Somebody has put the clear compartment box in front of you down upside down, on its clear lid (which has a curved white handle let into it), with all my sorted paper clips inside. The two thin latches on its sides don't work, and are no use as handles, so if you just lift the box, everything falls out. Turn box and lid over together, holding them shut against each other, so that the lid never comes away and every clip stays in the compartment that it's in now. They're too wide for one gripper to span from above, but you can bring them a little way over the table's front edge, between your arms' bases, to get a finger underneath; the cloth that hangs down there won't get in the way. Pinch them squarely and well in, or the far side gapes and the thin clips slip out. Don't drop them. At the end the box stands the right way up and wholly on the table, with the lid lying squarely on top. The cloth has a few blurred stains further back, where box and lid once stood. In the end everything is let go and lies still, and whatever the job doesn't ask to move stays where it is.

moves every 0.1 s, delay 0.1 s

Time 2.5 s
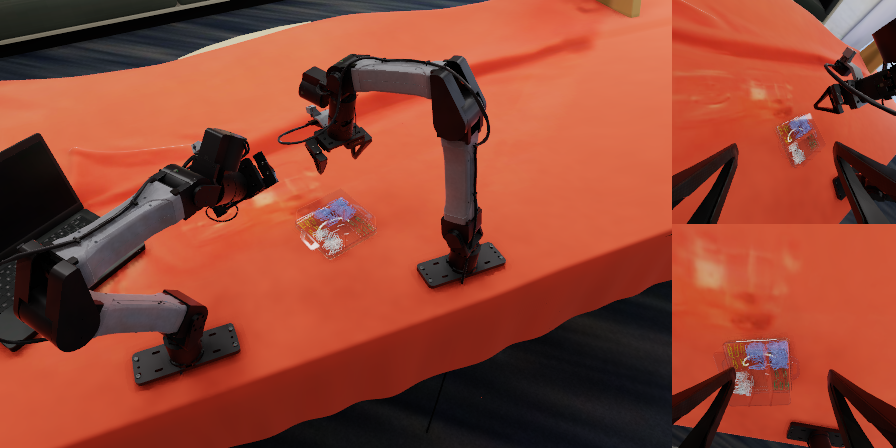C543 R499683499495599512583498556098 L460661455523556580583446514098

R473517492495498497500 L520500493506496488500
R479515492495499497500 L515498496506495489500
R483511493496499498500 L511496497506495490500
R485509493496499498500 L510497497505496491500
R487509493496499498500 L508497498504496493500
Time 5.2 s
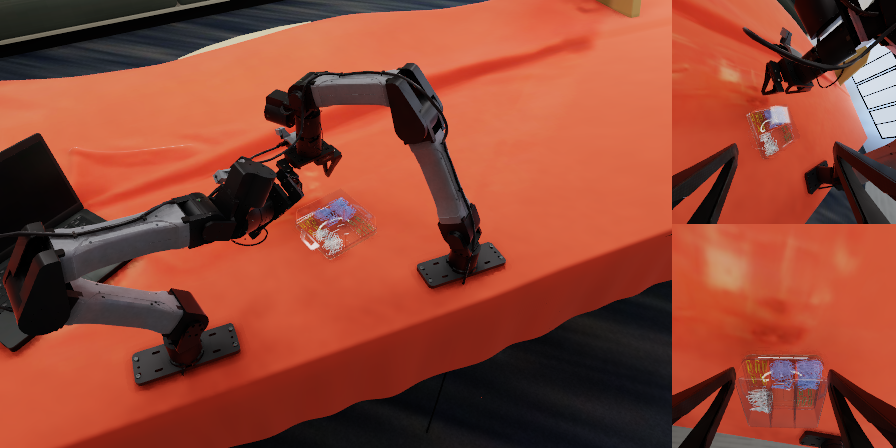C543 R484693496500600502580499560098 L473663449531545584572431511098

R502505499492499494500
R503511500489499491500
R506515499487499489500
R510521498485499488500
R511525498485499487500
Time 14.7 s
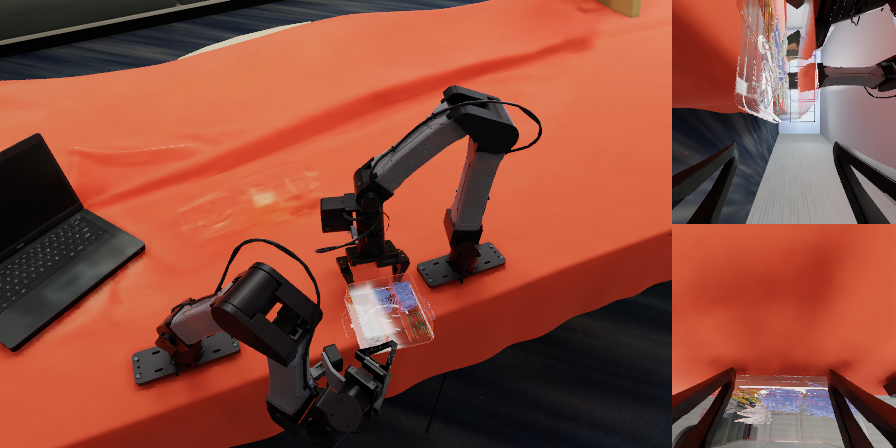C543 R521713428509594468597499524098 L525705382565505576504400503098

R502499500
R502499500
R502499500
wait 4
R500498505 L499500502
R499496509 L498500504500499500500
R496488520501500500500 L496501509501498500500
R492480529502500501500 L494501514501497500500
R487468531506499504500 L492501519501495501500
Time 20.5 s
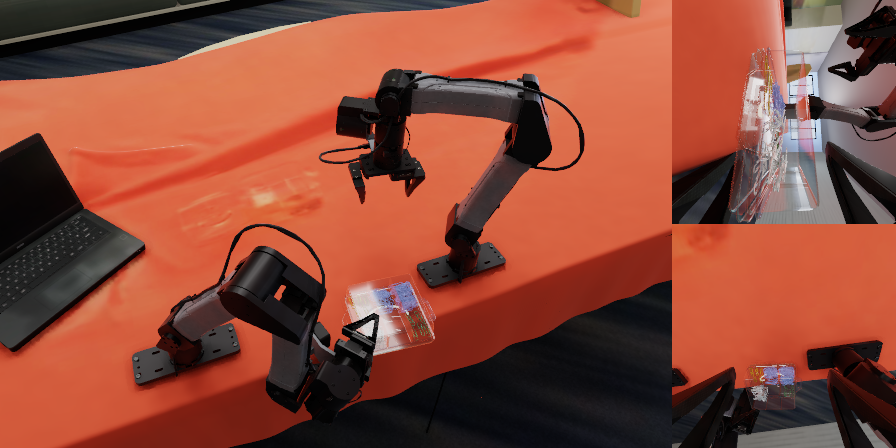C543 R526672458501600504598498520098 L518705398551504586505400502083

L503500497499501498486
L503500497499501498492
L503500497
L503499498
L503499498498501498500
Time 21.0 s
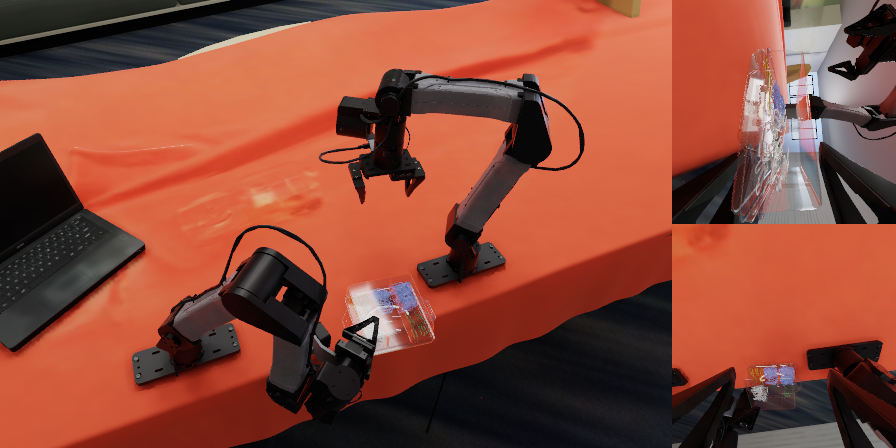C543 R526672458501600504598498520098 L518705398551504586506400501069

L503499498498501498487
L503499498498501498487
L502499498498501497493
L502498499498501496500
L502498499498501496500
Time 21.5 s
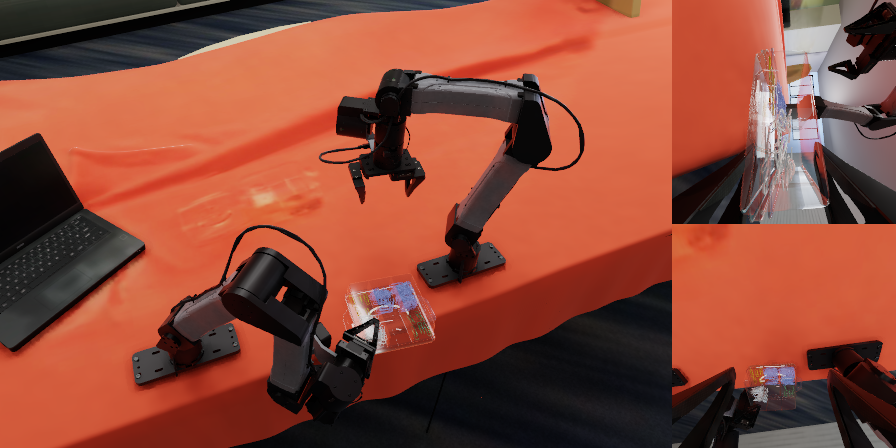C543 R526672458501600504598498520098 L518705398551504586507400500059

L502498499498501496500
L502499499498501498460
L501500499499501499460
L501500499499501499460
L501500499499501499460
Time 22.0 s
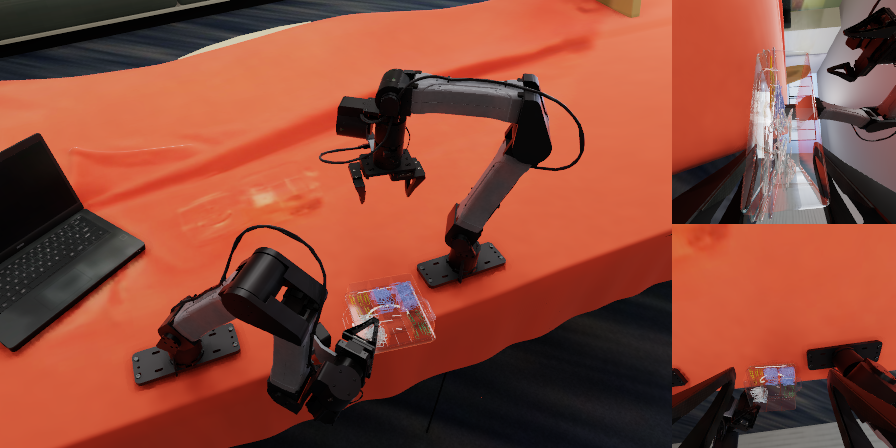C543 R526672458501600503598498520098 L518704398550504586505400501057

L501500500499501499460
L501498500
L501496499
L501491499
L501487499
L501482500
L500477500
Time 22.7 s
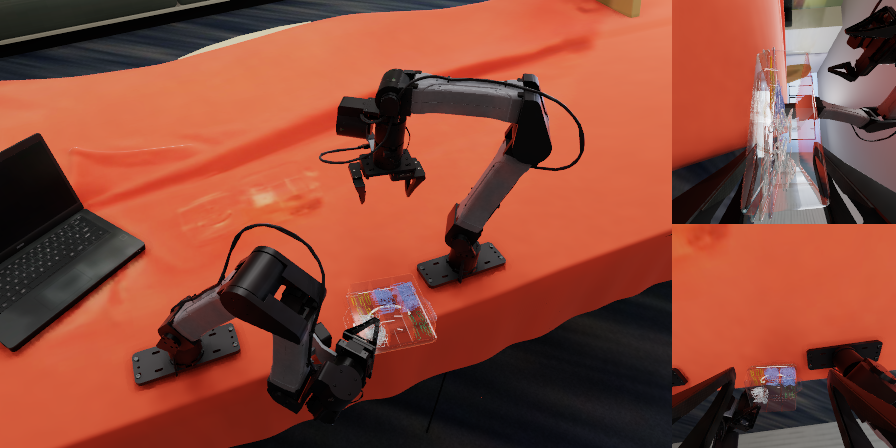C543 R526672458501600503598498520098 L520704397552505585503400504057

L498479501
L496483502502498502490
L495489503503498503490
L495491503503498503490
L495490503503498503490
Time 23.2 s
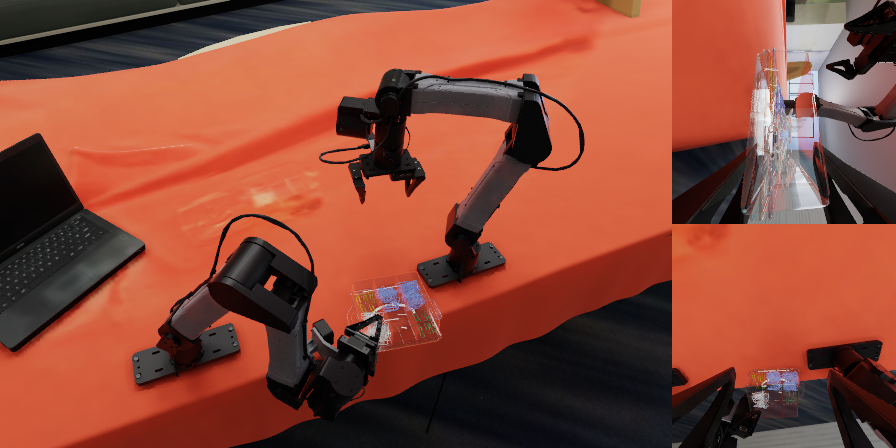C543 R526672458501600503598498520098 L520701397553505584502400505057

L495490503503498503490
L496490502503498502490
L497492502502498502490
L497496502502498501490
L497498502
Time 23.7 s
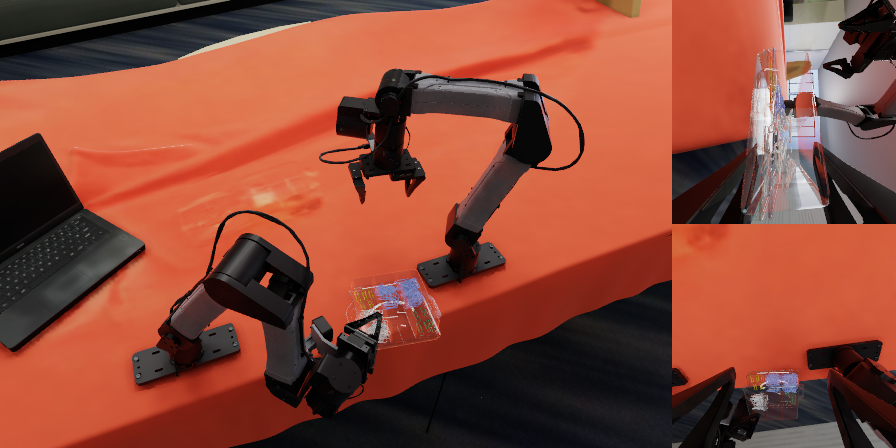C543 R526672458501600503598498520098 L520699397553505585504400503057

L498500501
hold
hold
L500502500
L500503500
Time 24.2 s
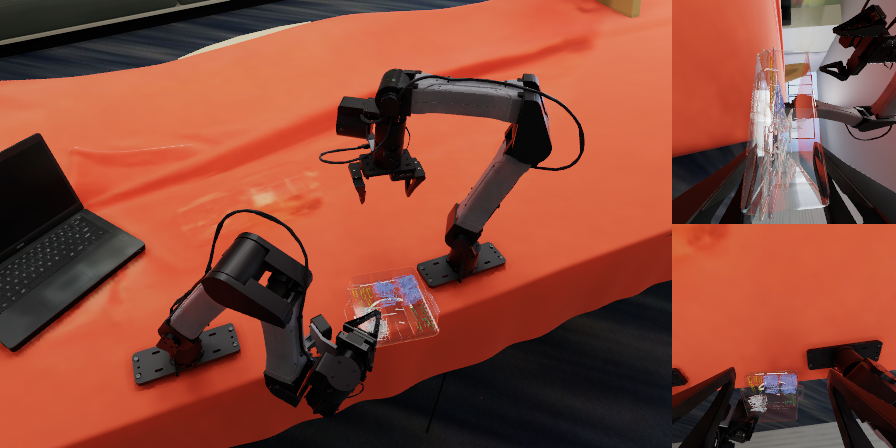C543 R526672458501600503598498520098 L519698397552504585503400502057

L500503500
L500503500
L500503500
L500503500
L500502500
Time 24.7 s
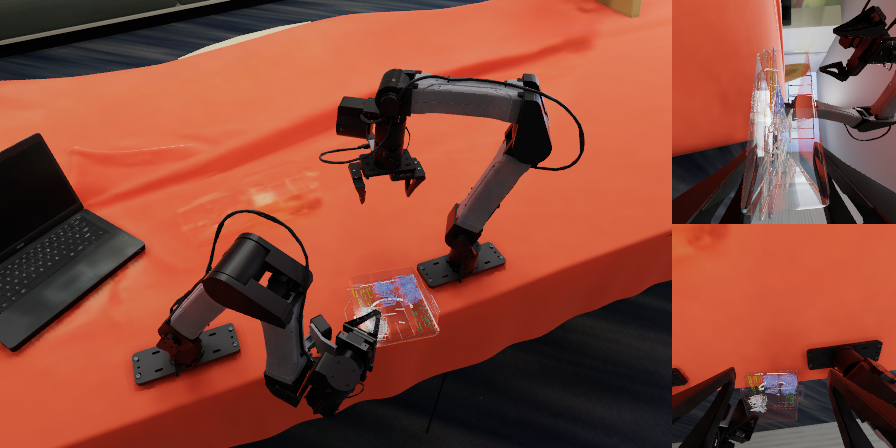C543 R526672458501600503598498520098 L519698397552504585503400502057

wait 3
L501498500501500502490
L501496500502500505490
L501490500505501510490
L501484499508501514490
L502476499510501517490
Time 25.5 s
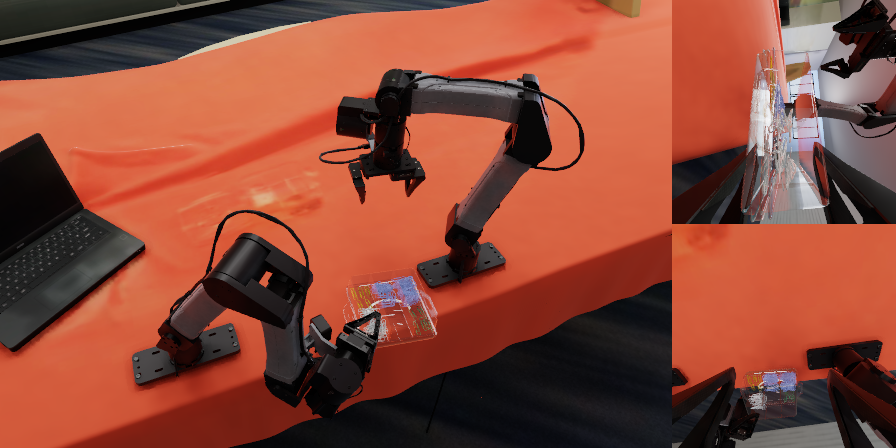C543 R526672458501600503598498520098 L519698398552504586511401498057

L502473499512501521490
L501474500514501524490
L500475500515502526490
L501477499516502527490
L501477499516502527490
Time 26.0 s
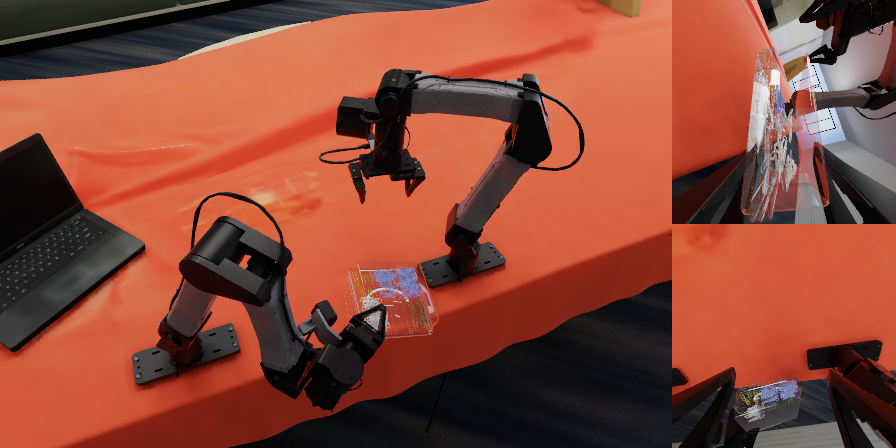C543 R526672458501600503598498520098 L519690397552504585536408483057

L501478499516502527490
L501478500516502527490
L502478500516502526490
L502479499516502526490
L503479498515502526490
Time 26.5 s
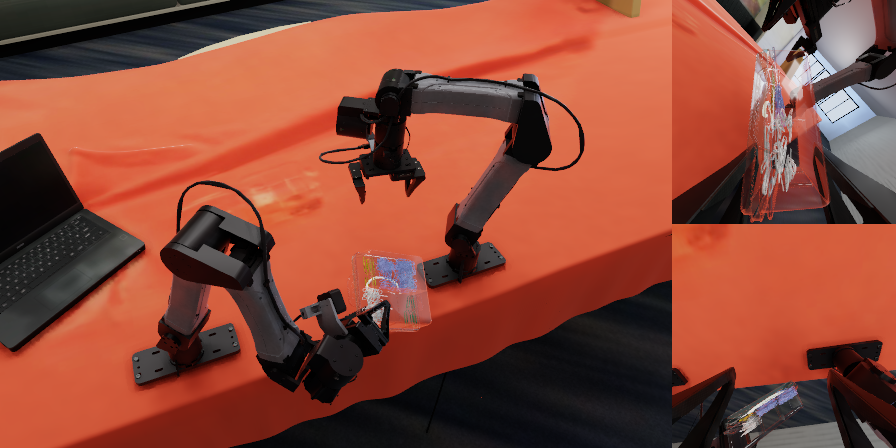C543 R526672458501600503598498520098 L519685398552504585562429466057

L503479498515502525490
L503479499515502525490
L504480498515502524490
L504481498515502524490
L505480498515502524490
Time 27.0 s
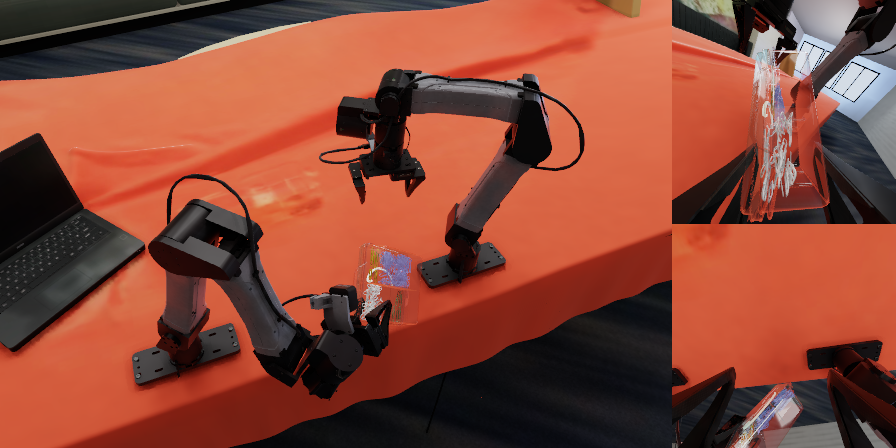C543 R526672458501600503598498520098 L518682398552505585580461454057

L505480498514501523490
L505481498514501523490
L505483498514502523490
L503485499514502523490
L503486499514502523490
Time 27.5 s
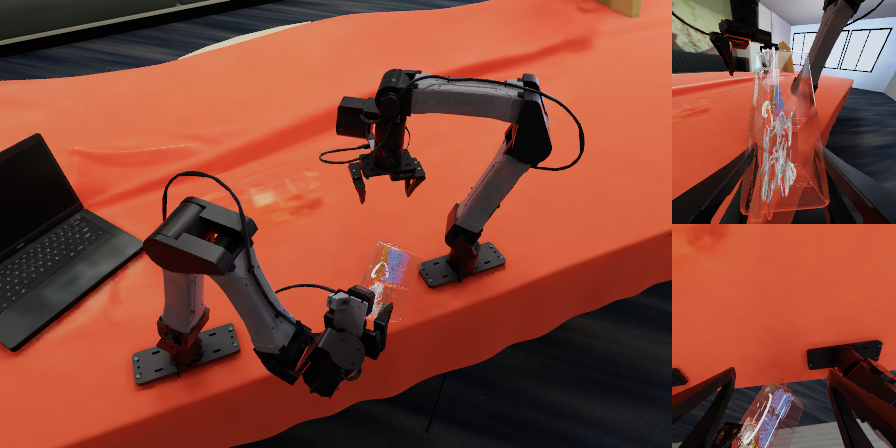C543 R526672458501600503598498520098 L519681398552505585585497448057

L503487498514502523490
L504488498514502523490
L504490498514502522490
L504492499514502522490
L504494498514502522490
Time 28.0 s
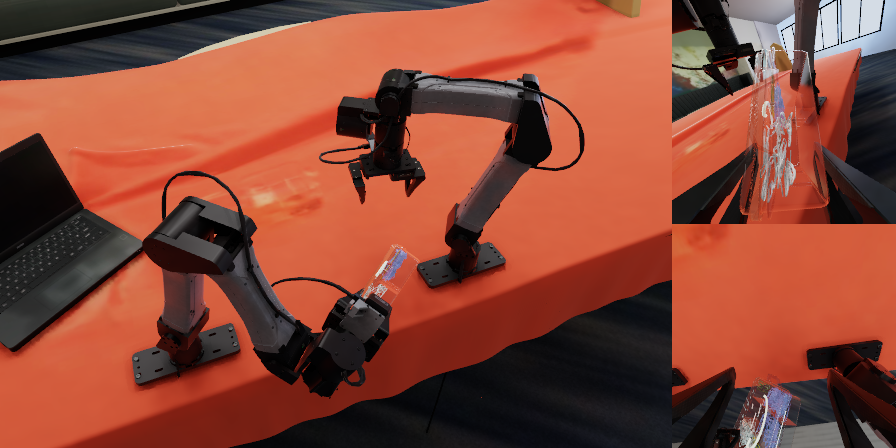C543 R526672458501600503598498520098 L519680398552506585579533449057

L504498498514502522490
L503502498514502523490
L503506499514501523490
L502507499514501523490
L502509500514501523490
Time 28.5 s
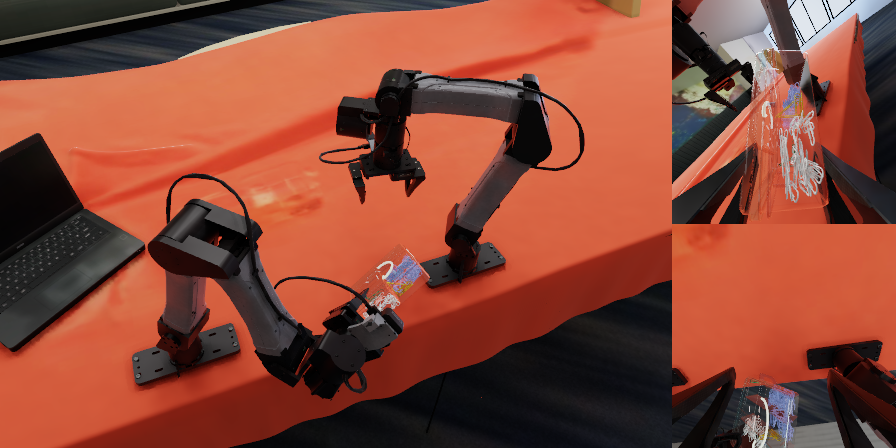C543 R526672458501600503598498520098 L519683397552506585563565457057

L501509500514501523490
L501510500514501522490
L501512500514502522490
L501513500514502522490
L501513499514502521490
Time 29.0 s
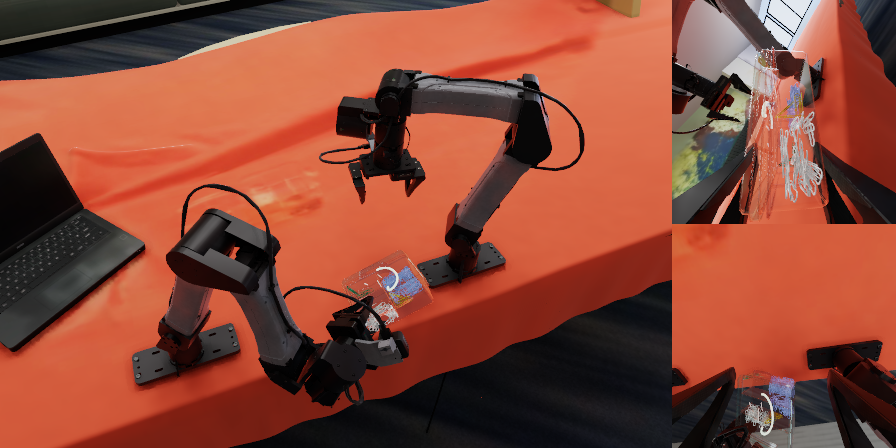C543 R526672458501600503598498520098 L519690397552506585537588471057

L502514499513502521490
L502516499513501521490
L502516499512501519490
L503514499510501515490
L503510499508501511490
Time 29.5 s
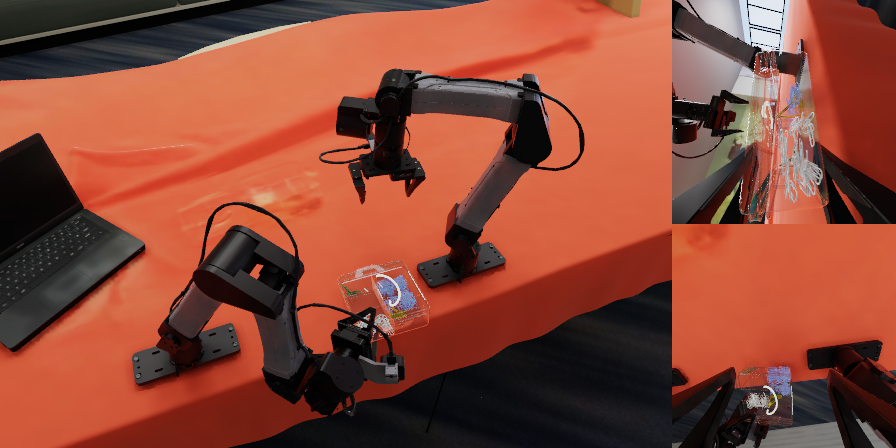C543 R526672458501600503598498520098 L518699398552507585507599488057

L504502498504501505490
L504500498502501502490
L504500498501500501490
L504503498502500501490
L504505498502500502490
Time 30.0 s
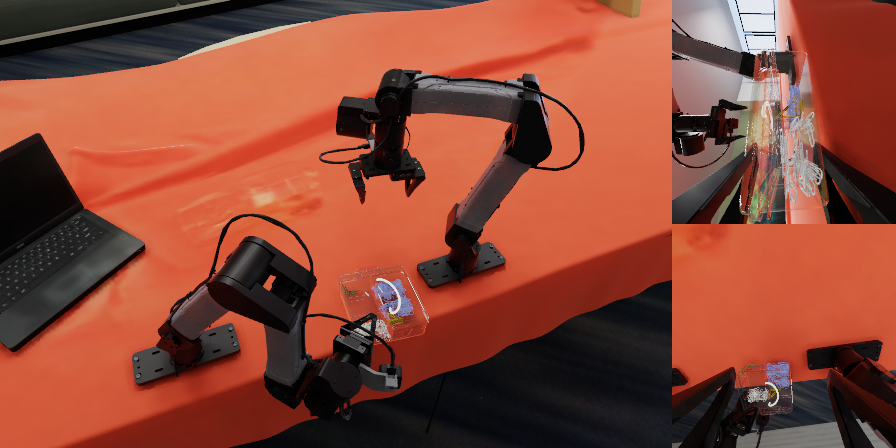C543 R526672458501600503598498520098 L518703398552506585496600495057

L505504498
L505501498500500499490
L505501498
L504501498
L504500498
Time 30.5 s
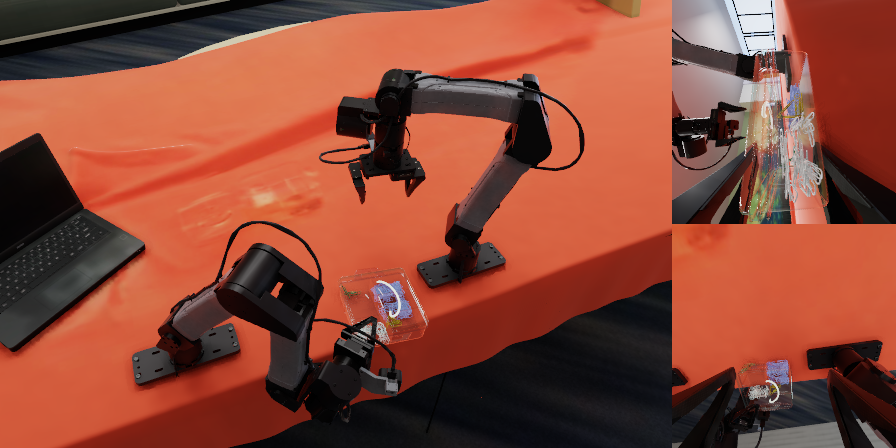C543 R526672458501600503598498520098 L518704398551506586494600497057

L504500498
L504500499
L504500499
L504500498
L504500498
L503500498
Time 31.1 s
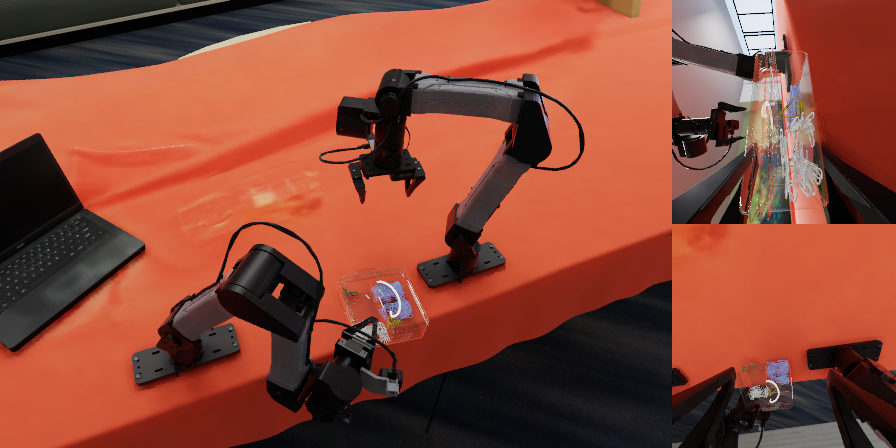C543 R526672458501600503598498520098 L519704398551506586495600497057

L502500499
L502500499
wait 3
L501500499500501500514
L501500500500501500505
hold
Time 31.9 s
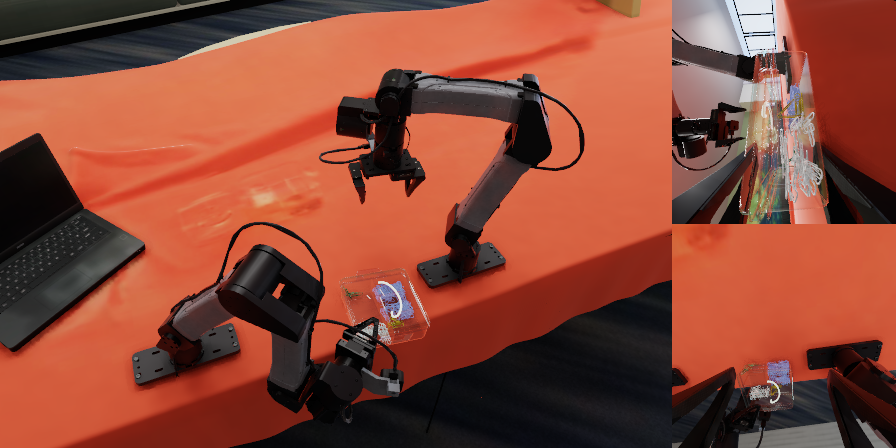C543 R526672458501600503598498520098 L520704397552506585495600496066

hold
hold
L498500501
L498500501
L498501501500499500513
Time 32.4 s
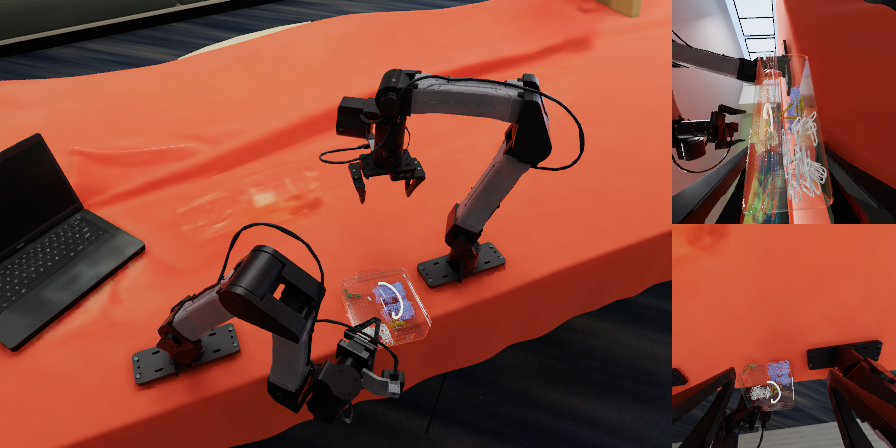C543 R526672458501600503598498520098 L520704397553506585495600496062

L498503501500499500513
L498504500500499500523
L498504500500499500516
L501503496500499500517
L504502493500500500509
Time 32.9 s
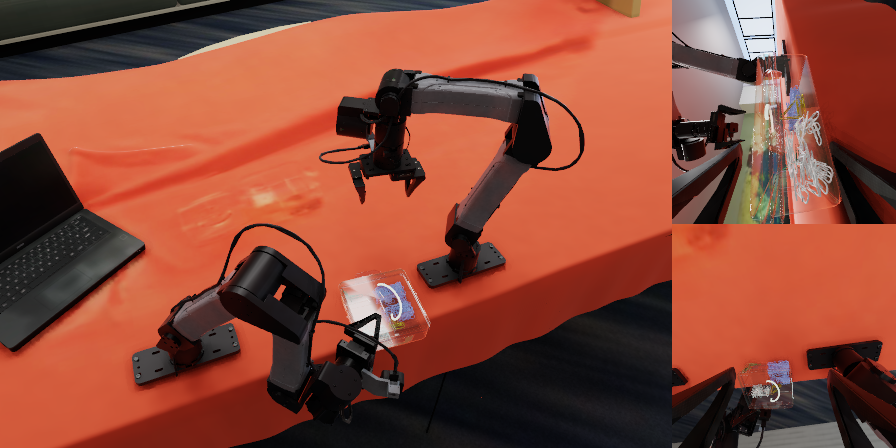C543 R526672458501600503598498520098 L520705397553506585495600496094

L513502484500503500505
L520503477499506502500
L527502478498508504500
L529500482497509506500
L526498488496509506500
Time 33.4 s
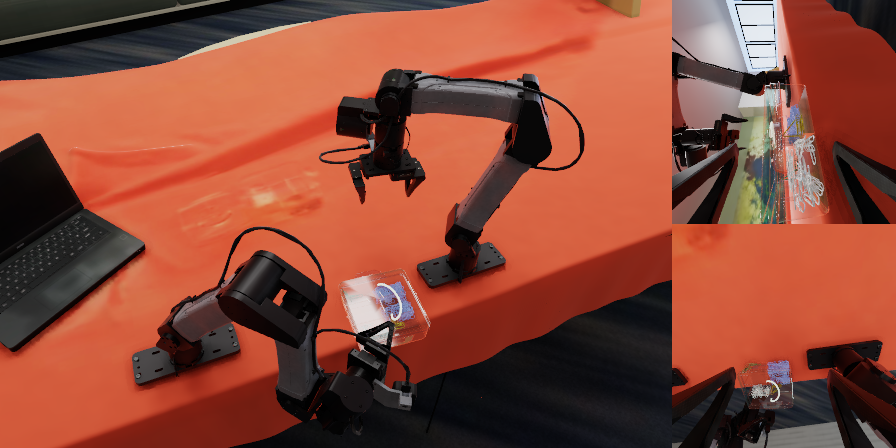C543 R526672458501600503598498520098 L528705390558508581495600495098

L523487494494509507500
L522476500491508507500
L516474505492506505500
L510479506493504505500
L503493504496503506500
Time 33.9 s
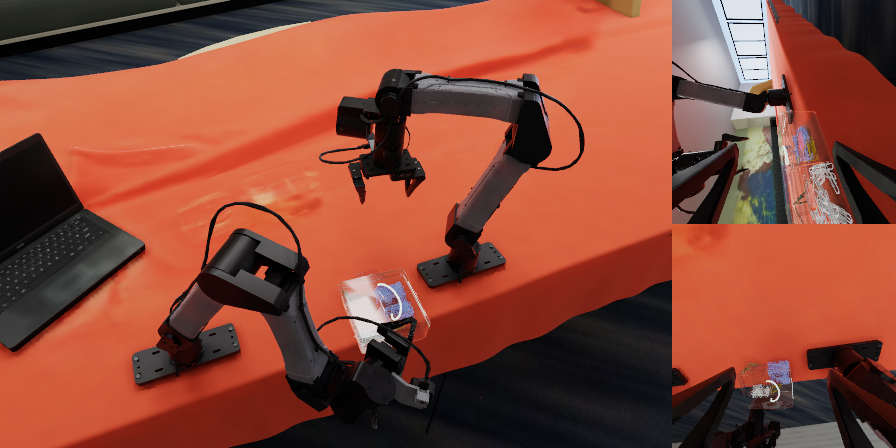C543 R526672458501600503598498520098 L535697389564516576490599488098

L501501501498502506500
L501500501498501503500
L502496501
L503494501
L503493501497500498500
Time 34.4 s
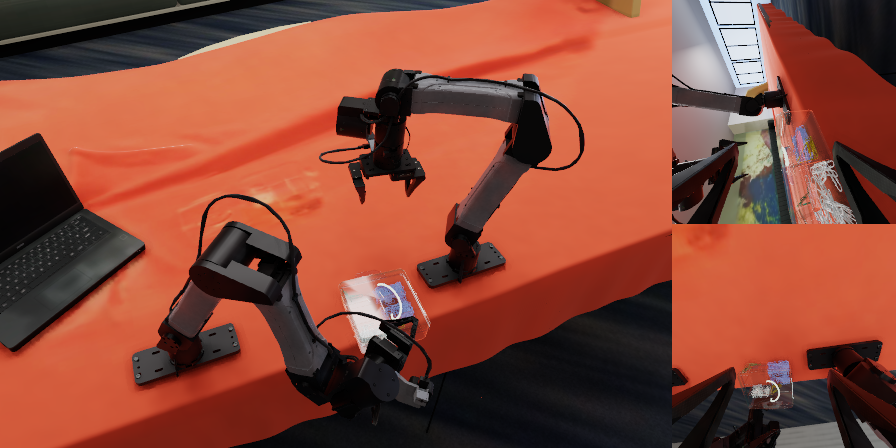C543 R526672458501600503598498520098 L534699389564521574483598488098

L502492501498500498500
L501493501
L501496501
hold
hold
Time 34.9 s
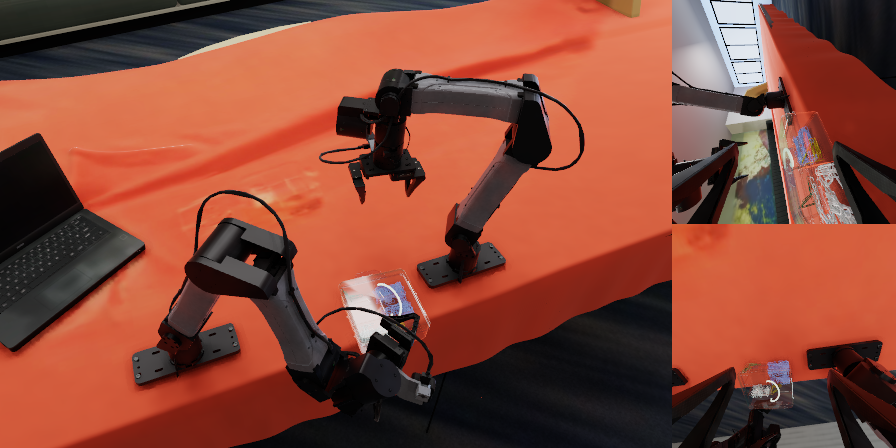C543 R526672458501600503598498520098 L535697390564521574484598486098

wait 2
L499500502500498500500
L497499505500497499500
L495499510501495499500
L493499514501493499500
L491498517502491499500
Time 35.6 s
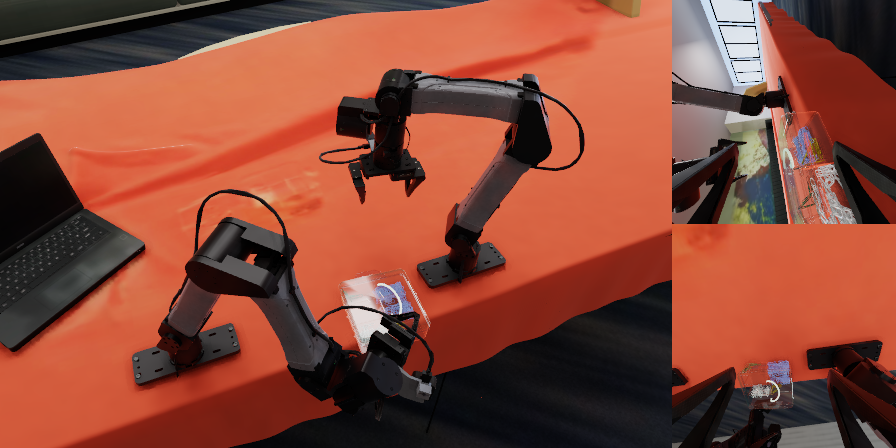C543 R526672458501600503598498520098 L535697391563521575485598485098

L489498518502490499500
L488497520502490499500
L487496522503489499500
L484497527503487500500
L482497530504486500500
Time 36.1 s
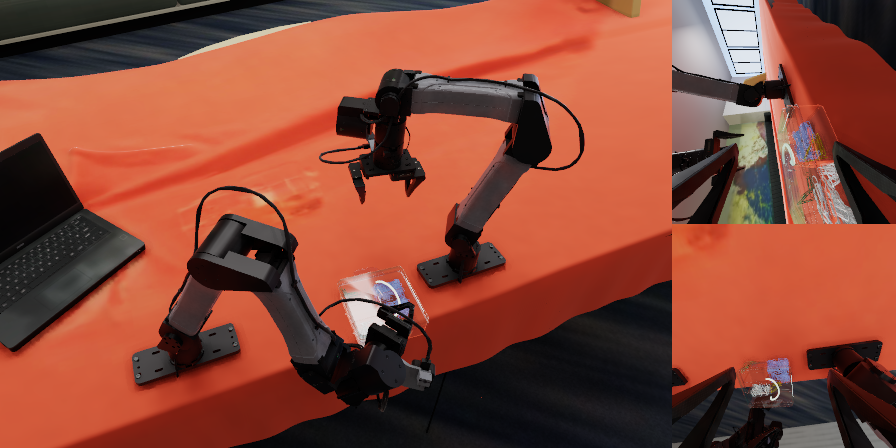C543 R526672458501600503598498520098 L533697397556521580488598483098

L480497532504485500500
L480497533504484500500
L479497534504484501500
L479497535504484501500
L479496533504486501500
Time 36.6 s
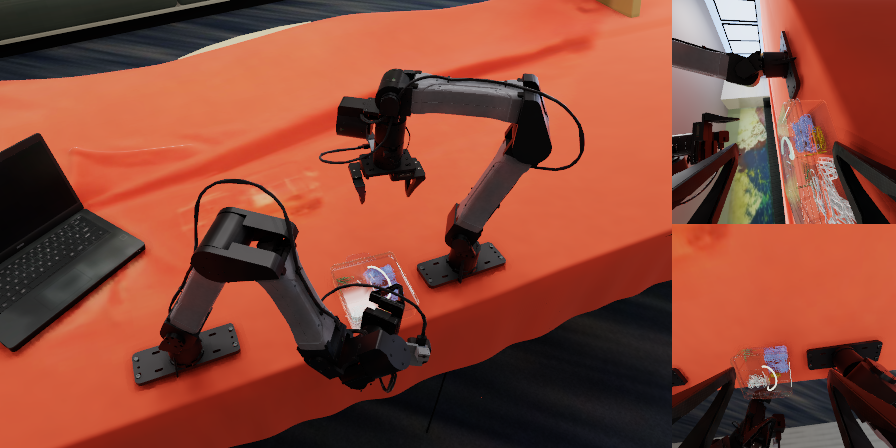C543 R526672458501600503598498520098 L528697410541520589491598482098

L480496530504487501500
L482496524504489501500
L483497519504490501500
L487498511504493501500
L490498505503496502500
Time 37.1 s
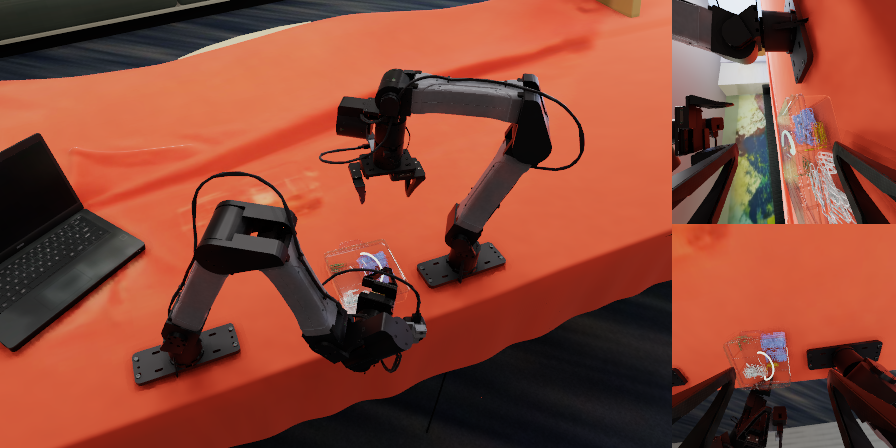C543 R526672458501600503598498520098 L525697417533519592494598482098

L493498495503499502500
L495498487504501502500
L497497478504503501500
L497497474504504501500
L497498475504504501500
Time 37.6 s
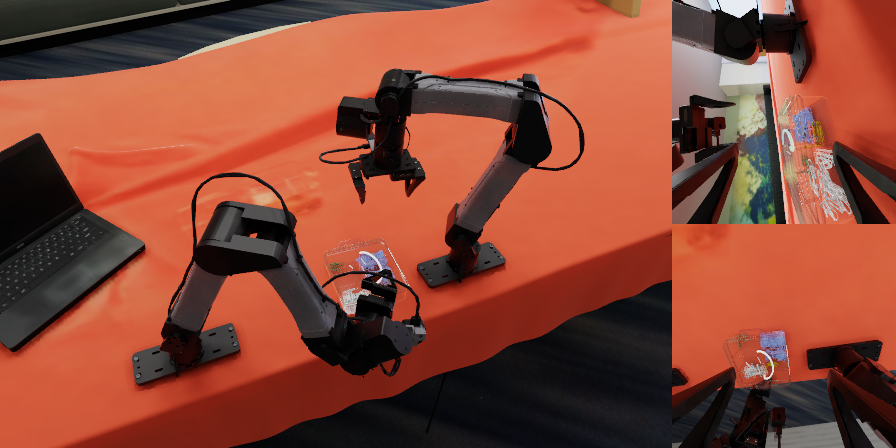C543 R526672458501600503598498520098 L526697412538518591492598483098

L496497484503502501500
L495495488503501500500
L495493490503500500500
L495492489503500500500
L495491489503500500500
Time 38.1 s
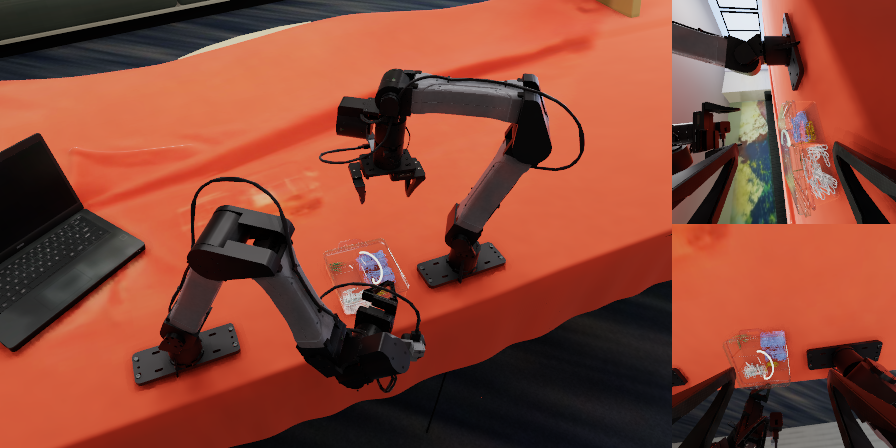C543 R526672458501600503598498520098 L526696407541518590491598484098

L495492490503500500500
L495492491503501500500
L495492491503501500500
L495494494503500500500
L495496496504499501500
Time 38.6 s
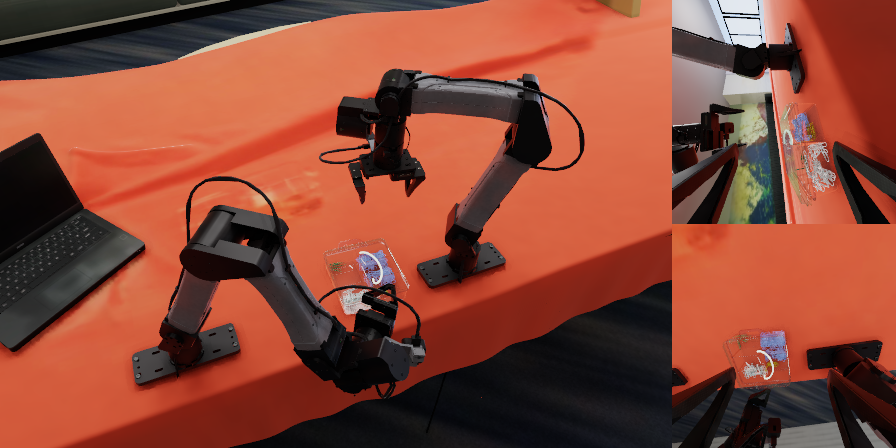C543 R526672458501600503598498520098 L526694404543518588492598484098

L494498498504499501500
L495498499504499501500
L495498499503499501500
L495498499504499501500
L495499499503499502500
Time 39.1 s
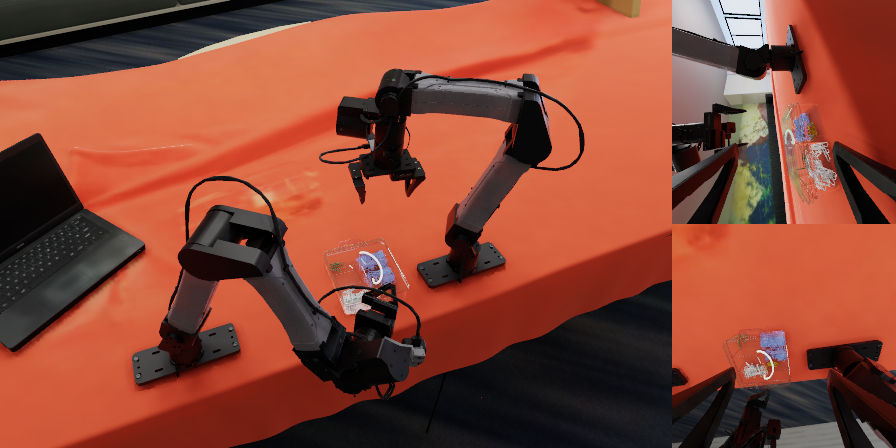C543 R526672458501600503598498520098 L526693404543517589493599485098

L495500499502499502500
L496502500
L497502501
hold
hold
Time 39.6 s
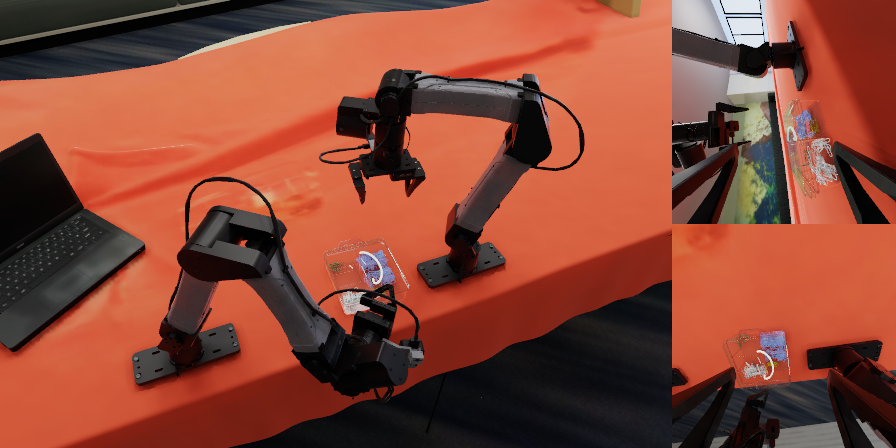C543 R526672458501600503598498520098 L525693404542516589491599487098

hold
hold
hold
hold
hold
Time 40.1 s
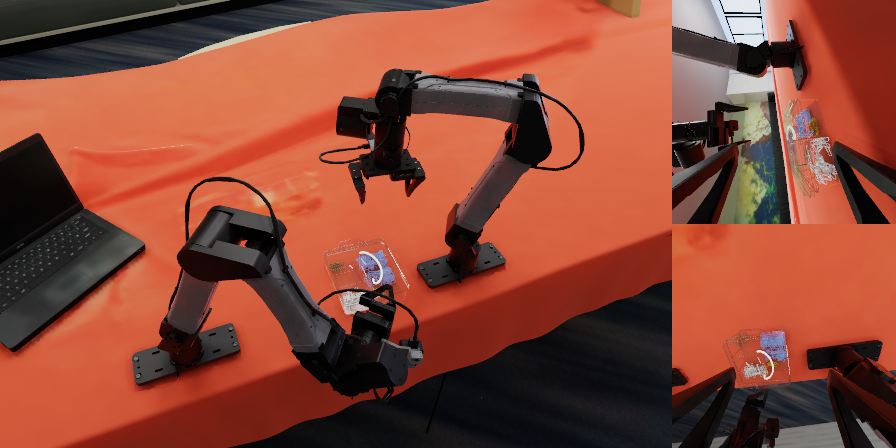C543 R526672458501600503598498520098 L524693404542516590491599487098

hold
hold
hold
hold
hold
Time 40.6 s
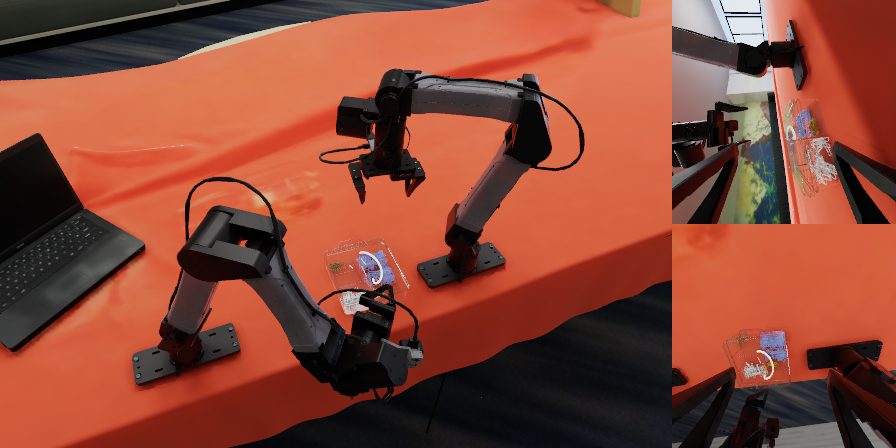C543 R526672458501600503598498520098 L524693404542516590491599487098

hold
hold
hold
hold
hold
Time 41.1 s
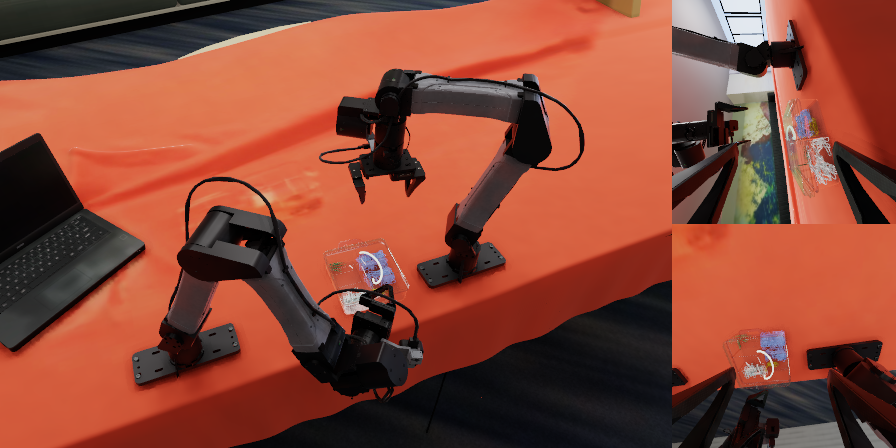C543 R526672458501600503598498520098 L524693404542516590491599487098

done
